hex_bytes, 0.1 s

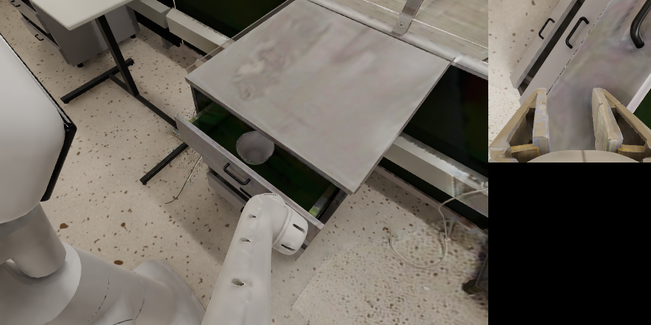R 65 721 292, 2 87 50, 2 -50 87, 47. Camera 577, 0 85 52, 100 0 0

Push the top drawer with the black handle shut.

7CF83281D800800800B87
